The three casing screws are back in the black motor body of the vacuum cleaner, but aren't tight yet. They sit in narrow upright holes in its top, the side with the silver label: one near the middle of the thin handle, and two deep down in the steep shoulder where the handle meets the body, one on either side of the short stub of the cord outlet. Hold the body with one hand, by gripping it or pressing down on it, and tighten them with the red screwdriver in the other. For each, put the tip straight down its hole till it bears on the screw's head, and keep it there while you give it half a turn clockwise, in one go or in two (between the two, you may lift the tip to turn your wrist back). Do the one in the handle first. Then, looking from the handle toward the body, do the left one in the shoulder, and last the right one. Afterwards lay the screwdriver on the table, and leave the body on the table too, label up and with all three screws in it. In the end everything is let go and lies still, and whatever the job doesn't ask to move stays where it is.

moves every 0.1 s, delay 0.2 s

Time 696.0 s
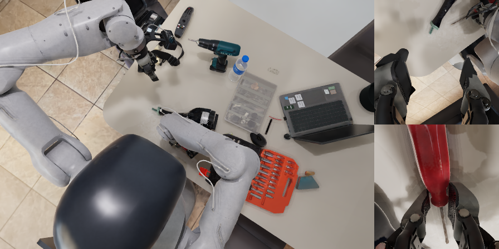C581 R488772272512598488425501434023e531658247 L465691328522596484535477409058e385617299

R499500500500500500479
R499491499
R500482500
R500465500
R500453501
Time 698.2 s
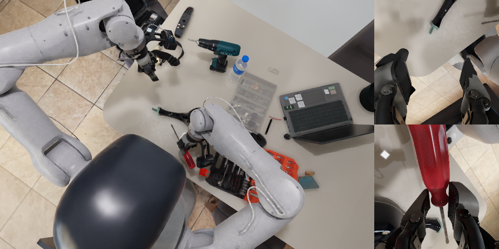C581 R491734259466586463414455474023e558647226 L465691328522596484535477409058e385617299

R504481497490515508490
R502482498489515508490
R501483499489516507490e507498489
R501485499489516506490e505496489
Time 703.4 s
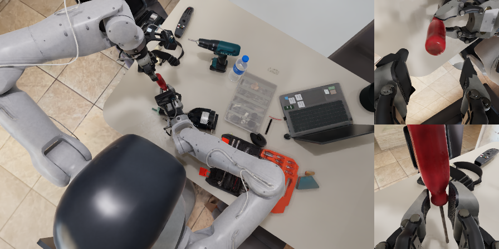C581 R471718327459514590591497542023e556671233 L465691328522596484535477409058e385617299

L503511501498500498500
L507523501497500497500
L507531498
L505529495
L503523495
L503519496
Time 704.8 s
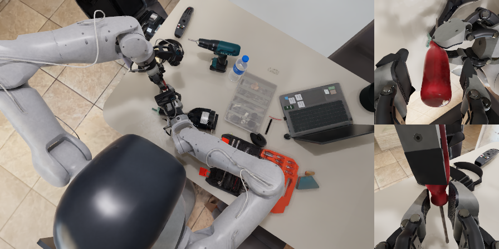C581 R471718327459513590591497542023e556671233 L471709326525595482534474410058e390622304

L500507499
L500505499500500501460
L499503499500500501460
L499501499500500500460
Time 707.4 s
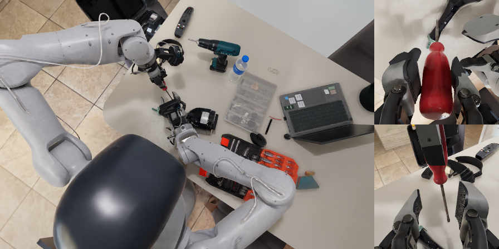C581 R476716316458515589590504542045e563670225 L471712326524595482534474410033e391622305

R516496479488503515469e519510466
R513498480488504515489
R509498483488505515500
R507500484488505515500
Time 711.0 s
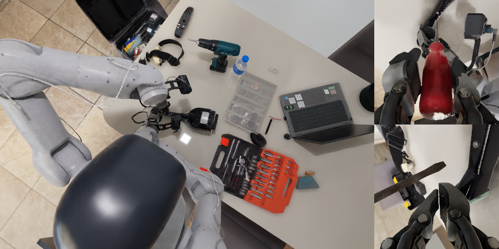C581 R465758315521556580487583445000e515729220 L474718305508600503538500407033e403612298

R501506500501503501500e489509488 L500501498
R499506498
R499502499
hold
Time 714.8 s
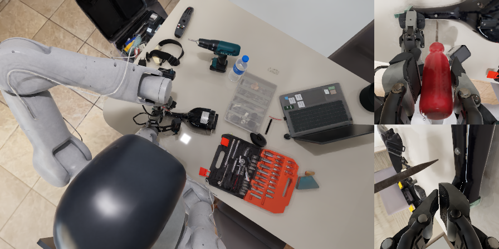C581 R465763315524554581483584449000e506735210 L475722305507600504597494478033e407614299

R500507497 L499502505501480501490
R500507497 L500502503501480501490
R500507496 L501500503501489500490
R500507496 L500499503e505496493
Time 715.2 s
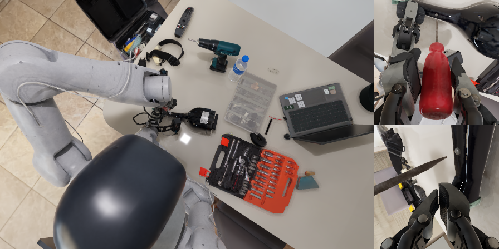C581 R465763315524554581483584449000e506735210 L475724304506600504600494507033e412609294

R500507497 L501499502e503497496
R500507497 L501499502
R500507496 L501499502
R500507496
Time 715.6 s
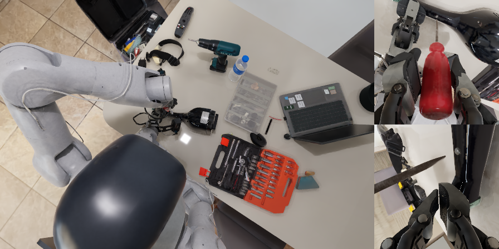C581 R465763315524554581483584449000e506735210 L475724304505600505599494512033e414608292

R500507497
R500507497
R500507496
R500507496 L500503501
R500507497 L500505501
R500507497 L499507501
R500507496 L499506501
R500507496 L499506501e509497494
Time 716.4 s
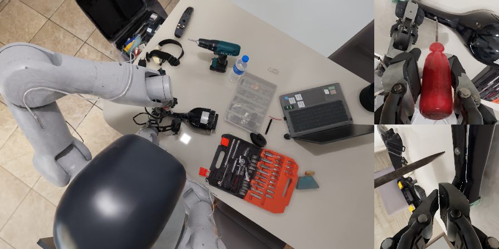C581 R465763315524554581483584449000e506735210 L476725305506600505599493513033e415608292

R500507497 L499506501e510497493
R500507497 L498505501
R500507496 L499503500
R500507496 L499503499
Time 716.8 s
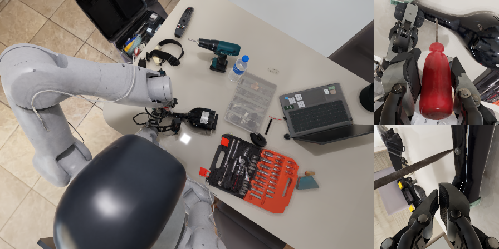C581 R465763315524554581483584449000e506735210 L475727305506600505599493513033e417608291

R500507497 L499503499
R500507497 L499503499
R500507496 L499502499e504498496
R500507496 L499501499e504498496
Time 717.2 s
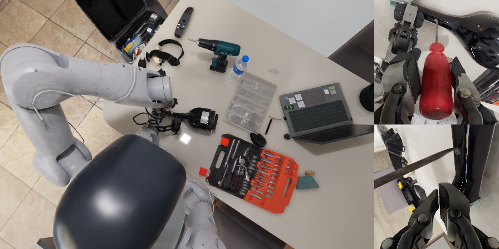C581 R465763315524554581483584449000e506735210 L476727305506600505599493513033e418608291

R500507497
R500507497
R500507496
R500507496
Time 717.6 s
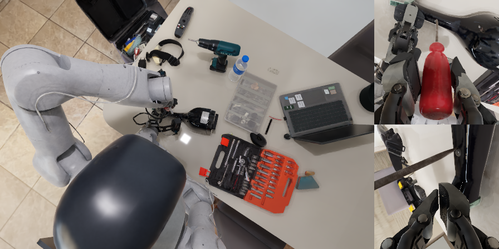C581 R465763315524554581483584449000e506735210 L475728305506600506599493512033e419607290

R500507497
R500507497
R500507496 L500501500
R500507496
R500507497 L500501501
R500507497
R500507496 L500502500
R500507496
R500507497
R500507497
R500507496
R500507496
R500507497
R500507497
R500507496
R500507496
R500507497 L500498501
R500507497 L500496501
R500507496 L500493500
R500507496 L500492499
R500507497 L501495499
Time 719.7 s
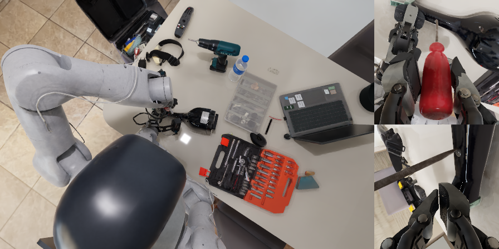C581 R465763315524554581483584449000e506735210 L475728305506600506599494512033e419607290

R500507497 L501497499
R500507496 L501498499
R500507496 L501498499
R500507497
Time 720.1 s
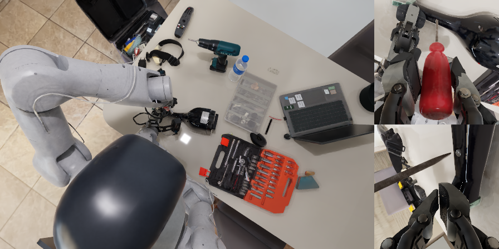C581 R465763315524554581483584449000e506735210 L475726306506600506599494513033e418607289

R500507497
R500507496
R500507496
R500507497
R500507497
R500507496 L499501499
R500507496 L498502497
R500507497 L499503498
R500507497 L500503500
R500507496 L500502501
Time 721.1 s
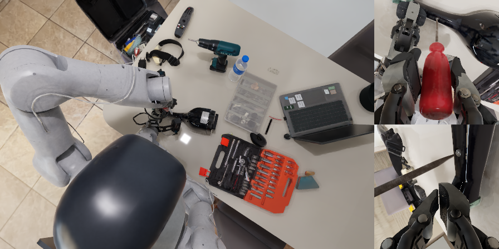C581 R465763315524554581483584449000e506735210 L475726305506600505599494512033e418607289

R500507496
R500507497
R500507497
R500507496
R500507496
R500507497
R500507497
R500507496 L500501500
R500507496 L499502500
R500507497 L499502501
R500507497 L500502501
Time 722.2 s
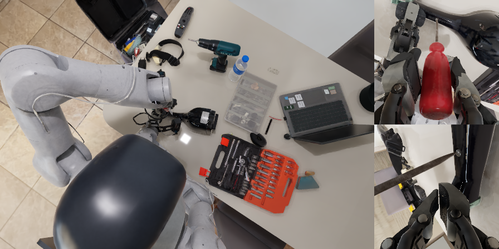C581 R465763315524554581483584449000e506735210 L475727305506600505599493512033e418607290

R500507496 L500502500
R500507496
R500507497
R500507497 Le504499497
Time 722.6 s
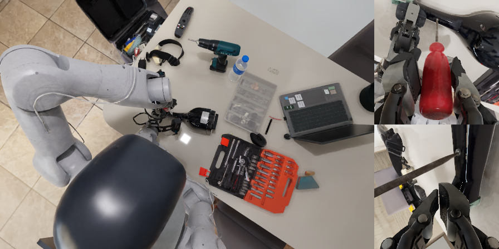C581 R465763315524554581483584449000e506735210 L475728305506600505599493513033e418607290

R500507496 Le504499497
R500507496
R500507497
R500507497
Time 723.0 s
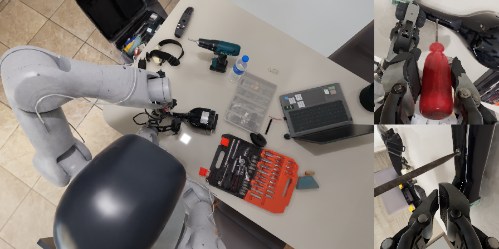C581 R465763315524554581483584449000e506735210 L475728305506600506599493512033e419607289

R500507496
R500507496
R500507497 L500501500499504500490
R500507497 L500500501499508500490
R500507496 L500500501499513500490
R500507496 L501501500500518500490
R500507497 L501501500499519500490
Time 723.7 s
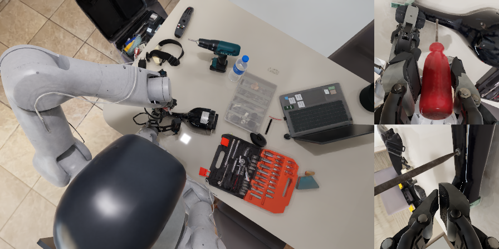C581 R465763315524554581483584449000e506735210 L475728305507600505600493504033e418607290

R500507497 L501501500499519501490
R500507496 L501501500499519501490e501502502
R500507496 L501501500499519501490
R500507497 L500501500499519501490
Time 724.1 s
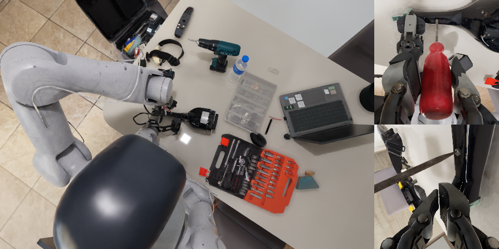C581 R465763315524554581483584449000e506735210 L475728306507600503597494476033e417609293

R500507497 L500501500500519501490
R500507496 L500501500500518501490
R500507496 L500501500500518502490
R500507497 L500501500500519502490
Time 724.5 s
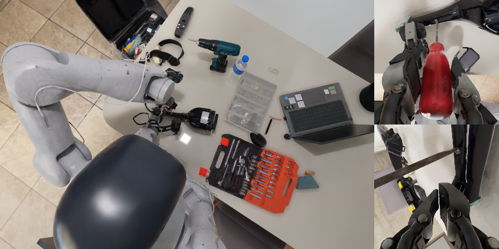C581 R465763315524554581483584449000e506735210 L476728307507600501586494450033e418609293

R500507497 L500501500500519502490e502503503
R500507496 L500501500500519502490e501503504
R500507496 L500501499500519501490
R500507497 L501501498500519501490
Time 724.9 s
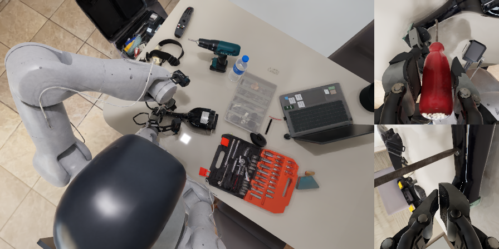C581 R465763315524554581483584449000e506735210 L476728307505600500569496427033e419609293

R500507497 L501501498500519502490
R500507496 L500501499501519502490
R500507496 L500501499501519501490
R500507497 L500501498501519501490
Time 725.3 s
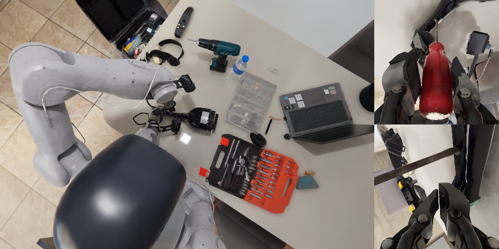C581 R465763315524554581483584449000e506735210 L477728307504600499546497411033e420610293

R500507497 L500500498501519502490
R500507496 L501499498501519502490
R500507496 L501499498501519501490e499502503
R500507497 L500500498501519501490e497503504
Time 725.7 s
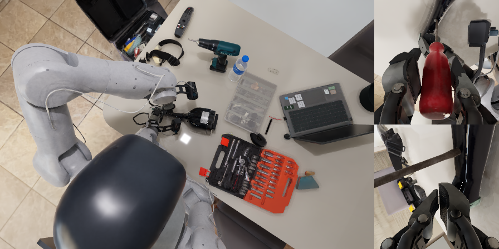C581 R465763315524554581483584449000e506735210 L478728306502600499519499402033e422610292

R500507497 L500500498501519501490
R500507496 L500499498501519500490
R500507496 L500499498501519500490
R500507497 L500499497501519500490
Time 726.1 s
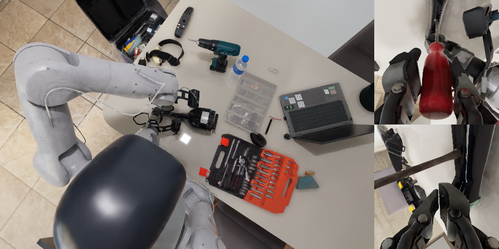C581 R465763315524554581483584449000e506735210 L478728305500600501491501400033e422610293

R500507497 L500499497501519500490
R500507496 L500499497501519500490
R500507496 L499499498501519500490
R500507497 L499499498501519500490e492503506
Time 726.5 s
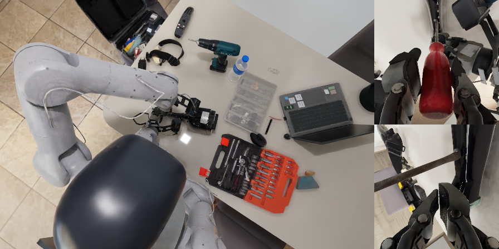C581 R465763315524554581483584449000e506735210 L477728305500600502463502407033e421610293

R500507497 L499499498501519499490e491504508
R500507496 L499500498501519499490
R500507496 L499500498501519500490
R500507497 L499499499500519500490
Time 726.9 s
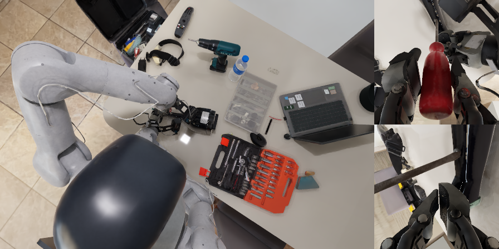C581 R465763315524554581483584449000e506735210 L477728304501600503439503421033e419611295

R500507497 L499499499500519499490
R500507496 L499500499500518499490
R500507496 L499500499500517500490
R500507497 L499499500500517500490
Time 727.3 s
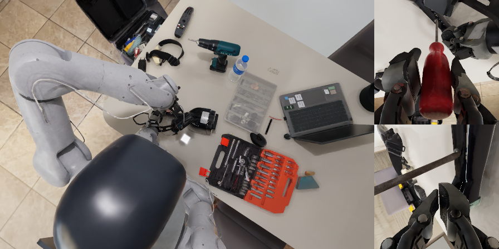C581 R465763315524554581483584449000e506735210 L476728304502600504419504441033e416613297

R500507497 L499499500500518499490
R500507496 L499500500500518499490
R500507496 L500500499500518499490
R500507497 L500500500500519499490
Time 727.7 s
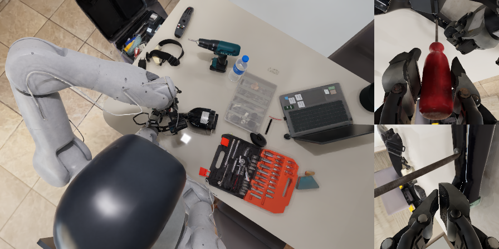C581 R465763315524554581483584449000e506735210 L476728304503600503407504465033e412615301

R500507497 L499500500499519500490
R500507496 L499500501499519500490e496503503
R500507496 L500500501500518500490e499499499
R500507497 L499499501500515500490
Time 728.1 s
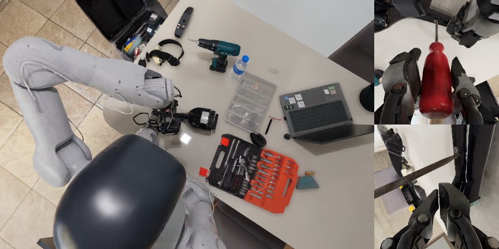C581 R465763315524554581483584449000e506735210 L475728304504600502400504492033e408620305

R500507497 L500499501500513500490
R500507496 L501499501500506500490e503495495
R500507496 Le505491493
R500507497
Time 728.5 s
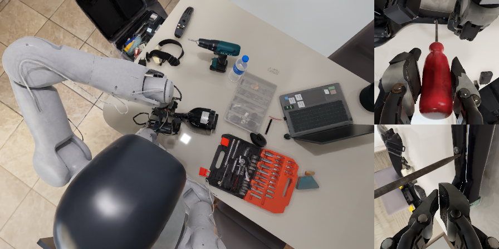C581 R465763315524554581483584449000e506735210 L475728305504600501401504513033e407620305

R500507497
R500507496
R500507496
R500507497
R500507497
R500507496
R500507496
R500507497 L500497500
R500507497 L499495499
R500507496 L499491499e503484485
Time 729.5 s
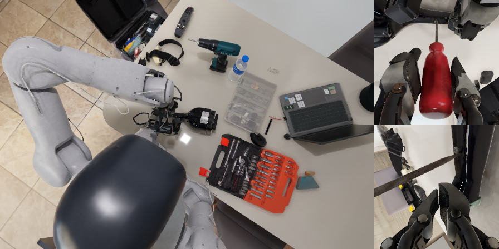C581 R465763315524554581483584449000e506735210 L475728305504600501401504513033e409618303

R500507496 L499489499e506480481
R500507497 L499492503500478500490
R500507497 L499497502499455499490
R500507496 L498500503498444500490e526475465
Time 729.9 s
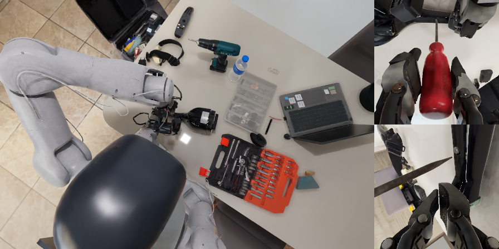C581 R465763315524554581483584449000e506735210 L476724304505600500400505508033e410613299

R500507496 L496500504498439501490e530476462
R500507497 L496500507499435502490e528481464
R500507497 L496499506498433502490e524486470
R500507496 L496499505498432502490e519490476
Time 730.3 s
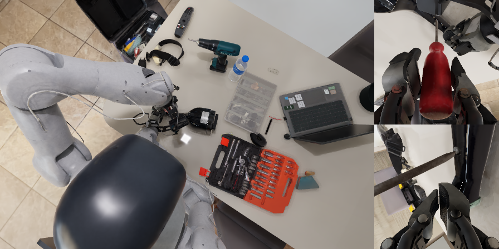C581 R465763315524554581483584449000e506735210 L476724303506600499416505446033e417607289

R500507496 L495499504497432502490e513494483
R500507497 L495500502497433501490
R500507497 L496500501496436501490
R500507496 L496500499496441501490
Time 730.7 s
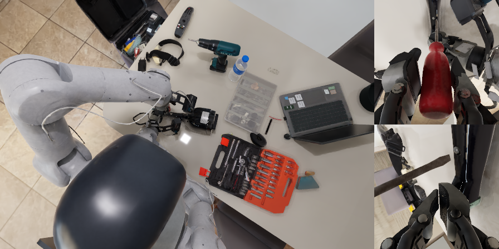C581 R465763315524554581483584449000e506735210 L476724304507600501486502401033e423603282

R500507496 L497500499496446500490e491503510
R500507497 L498500499497448500490e488504514
R500507497 L501501496496448499490
R500507496 L501501496496449499490
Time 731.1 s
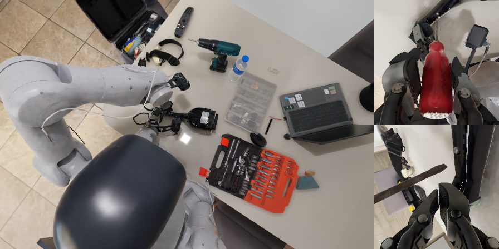C581 R465763315524554581483584449000e506735210 L474724305505600502567498426033e422603282

R500507496 L500501498496448499490
R500507497 L501502501498465499490e498503505
R500507497 L502503504501484500490e501503504
R500507496 L504503504501491499490
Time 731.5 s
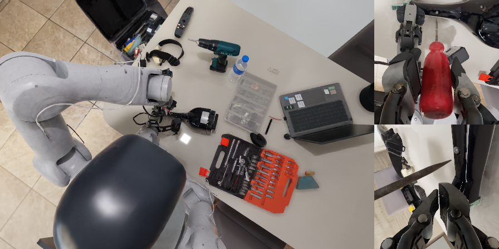C581 R465763315524554581483584449000e506735210 L475724304506600502599494491033e420604284

R500507496 L503502503501495500490
R500507497 L501504501500493500490
R500507497 L500506499500489500490
R500507496 L499506499500493500490
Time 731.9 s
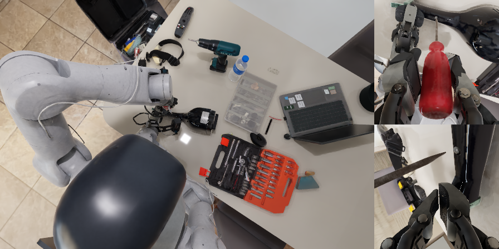C581 R465763315524554581483584449000e506735210 L476725306506600504600493505033e421604285

R500507496 L499505499
R500507497 L499503500
R500507497
R500507496
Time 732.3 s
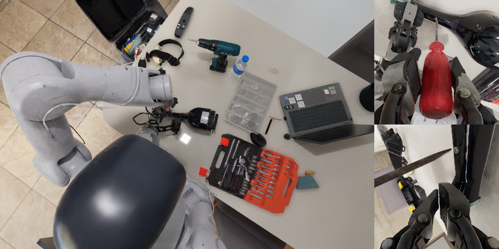C581 R465763315524554581483584449000e506735210 L476726306506600504599493513033e423605284

R500507496
R500507497
R500507497
R500507496
R500507496
R500507497 L500501500
R500507497 L499501499
R500507496 L499502500
R500507496 L500502500
R500507497 L500502500
R500507497
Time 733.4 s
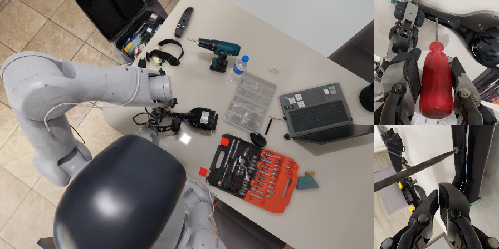C581 R465763315524554581483584449000e506735210 L475727305506600504599493513033e423605285

R500507496
R500507496
R500507497
R500507497
R500507496
R500507496
R500507497
R500507497
R500507496 L500501500500504500490
R500507496 L500501500500508500490
R500507497 L500500500500513500490
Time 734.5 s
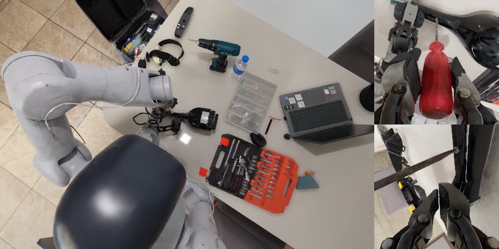C581 R465763315524554581483584449000e506735210 L475728305506600504599493512033e423605285

R500507497 L500500500499517501490
R500507496 L500500500499518501490
R500507496 L500500500499518500490
R500507497 L500500499499518500490
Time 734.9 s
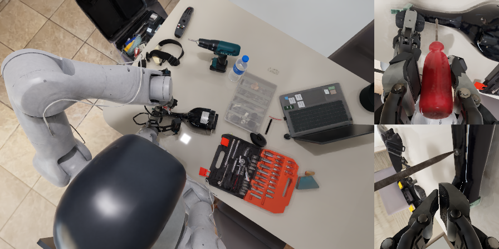C581 R465763315524554581483584449000e506735210 L475728306506600503599494491033e422606287

R500507497 L500500499499517500490
R500507496 L501501499499517501490
R500507496 L501501500499518501490
R500507497 L501500500500518501490e499503505
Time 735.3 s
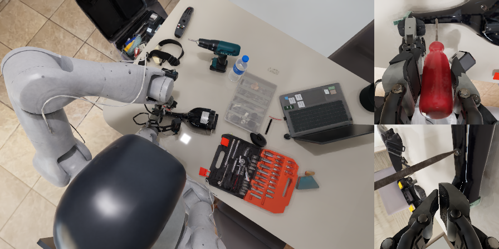C581 R465763315524554581483584449000e506735210 L475728307507600501594494466033e421607289

R500507497 L500500500500518501490
R500507496 L500500499499518501490
R500507496 L501500499500517501490
R500507497 L501501499500517502490
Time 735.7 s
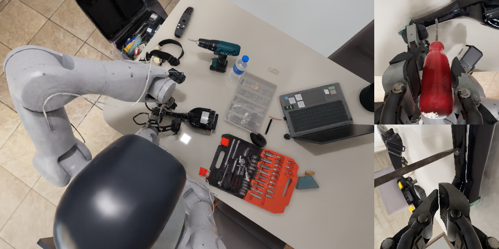C581 R465763315524554581483584449000e506735210 L476728307506600500581495442033e421608290

R500507497 L500501500500518502490
R500507496 L500500500500515501490
R500507496 L499500499500512501490
R500507497 L499500499500506501490
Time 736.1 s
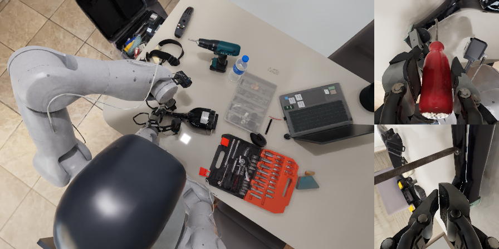C581 R465763315524554581483584449000e506735210 L477728307504600499564496423033e423608290

R500507497
R500507496
R500507496
R500507497
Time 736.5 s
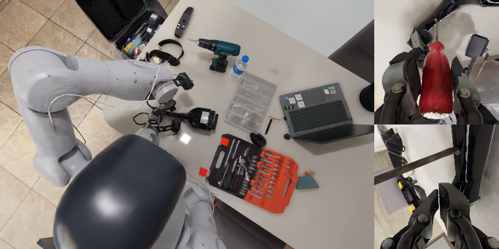C581 R465763315524554581483584449000e506735210 L477728307504600498558496419033e423608289

R500507497
R500507496
R500507496
R500507497 L500499501
R500507497 L500498501
R500507496
R500507496
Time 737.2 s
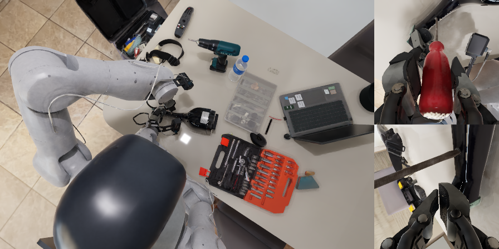C581 R465763315524554581483584449000e506735210 L476728307503600498558497419033e423608289

R500507497
R500507497
R500507496
R500507496
R500507497
R500507497
R500507496 L501500501500503500490
R500507496 L501500502501506500490
R500507497 L501500501501506500490
R500507497 L500501500500505501490
